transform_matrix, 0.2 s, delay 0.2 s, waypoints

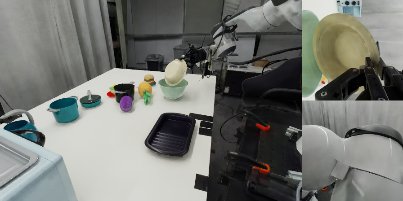R 577 -312 206, 41 91 -5, 2 4 100, 14. Camera 184 506 416, 53 -72 -45, -82 -58 -3
matrix: -0.912 0.023 0.409 0.577 0.410 0.043 0.911 -0.312 0.004 0.999 -0.049 0.206; gripper: 0.014

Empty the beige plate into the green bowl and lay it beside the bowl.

matrix: -0.914 0.027 0.404 0.577 0.405 0.049 0.913 -0.312 0.004 0.998 -0.056 0.205; gripper: 0.013
